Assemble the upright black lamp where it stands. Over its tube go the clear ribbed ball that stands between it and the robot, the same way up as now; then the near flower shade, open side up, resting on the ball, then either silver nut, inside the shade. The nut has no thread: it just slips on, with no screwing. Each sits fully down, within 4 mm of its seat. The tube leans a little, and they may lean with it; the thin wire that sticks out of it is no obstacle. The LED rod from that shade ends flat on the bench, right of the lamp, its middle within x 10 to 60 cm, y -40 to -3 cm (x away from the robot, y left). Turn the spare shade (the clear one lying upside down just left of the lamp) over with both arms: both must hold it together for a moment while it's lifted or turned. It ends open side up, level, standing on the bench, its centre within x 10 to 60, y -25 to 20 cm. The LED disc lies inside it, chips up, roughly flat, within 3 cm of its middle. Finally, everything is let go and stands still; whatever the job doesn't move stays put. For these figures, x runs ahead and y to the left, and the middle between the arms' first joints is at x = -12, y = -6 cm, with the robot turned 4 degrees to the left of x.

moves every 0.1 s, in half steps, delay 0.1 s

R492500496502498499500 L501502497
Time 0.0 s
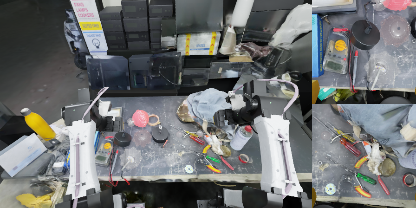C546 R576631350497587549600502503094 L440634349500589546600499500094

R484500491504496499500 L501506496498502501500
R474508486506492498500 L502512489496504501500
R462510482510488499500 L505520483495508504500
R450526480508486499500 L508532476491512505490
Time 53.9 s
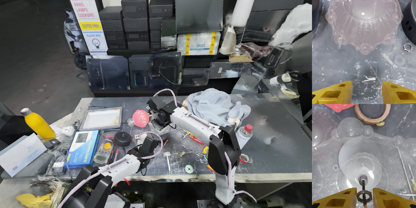C546 R501668375489589544581482556014 L475695352490576564599499517028

L480502499502492506500
L478502497502492506500
L478502497503492508500
L480502499503494508500
L480502497502494506500
L480502497500492506500
L482502496501494508500
L482500498503494508500
L480500499502492506500
L480502497502492506500
L480502499502492506500
L480502499503494508500
L480502497503494508500
L480502497500494506500
L480502497501492508500
L482502498501494508500
L482500498500494506500
L480500497502492506500
L480500499502494506500
R500502500 L482500498502494506500
R501504502 L482500498502494506500
R499508503 L482500498502494506500
R499510504499500498500 L482500498502494506500
R499514504 L482500498502494506500
R498518505497500497500 L482500498502494506500
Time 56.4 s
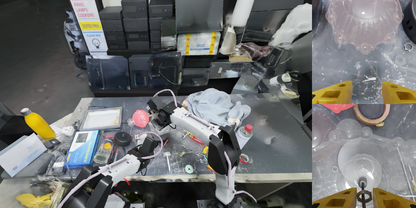C546 R501668376489589544581482555014 L475695352490576564599499517028

R499516504 L482500498502494506500
R499514504 L485498499502494506500
R499506503 L489496500501496504500
L492496501
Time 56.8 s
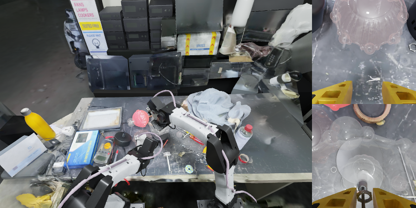C546 R501670376490590543581482555014 L474695351487575565598501518028

L496498499
R498504501 L496498499
L496498499
hold
L496498499
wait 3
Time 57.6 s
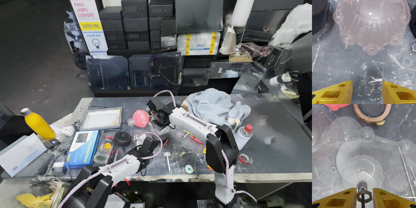C546 R501671376491590543581482555014 L473695351486575565598501519028

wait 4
R498500501
R498502501
R498504501
R498506501
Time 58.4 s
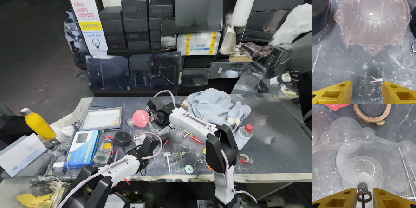C546 R501671377490590543581482555014 L473695351486575565598501519028

R500510500497500499500
R499512498
R498510501
R498506501
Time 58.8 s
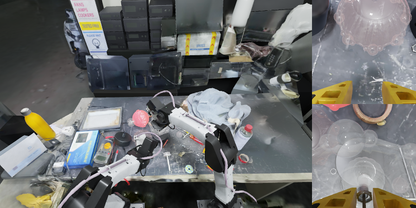C546 R501672377491590543581482555014 L473695351486575565598501519028

R499504503
R497504503
R495504504
R496504506
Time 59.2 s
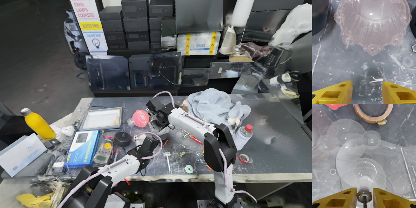C546 R501673377491590542581482555014 L473695351486575565598501519028

R496502506
R495498504
R495498504
R495498504
R495498504
R495498504
R497498503
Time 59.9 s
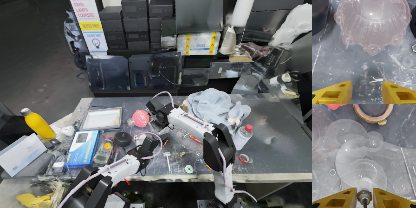C546 R501674377491590542581482555014 L473695351486575565598501519028

hold
hold
hold
R498498501501500502514
R498498501501500502507
